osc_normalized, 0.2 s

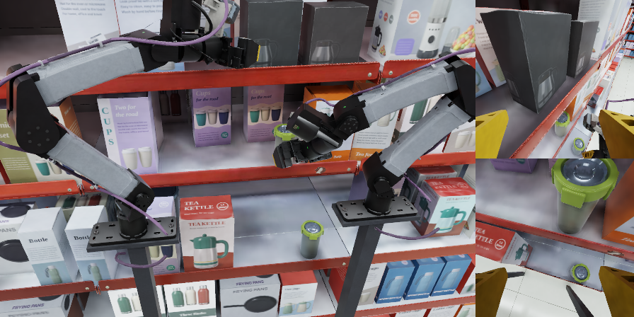R 154 -125 86, 69 21 -69, 28 -96 -2, 93. L 188 31 386, 61 -77 -16, -78 -62 0, 92. Camera -638 152 607, 83 -12 -54, -14 -99 1

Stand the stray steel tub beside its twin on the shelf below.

[0.042, 0.027, -0.057, -0.030, 0.008, -0.019, -1.00, 0.000, 0.000, 0.000, 0.000, 0.000, 0.000, -1.00]
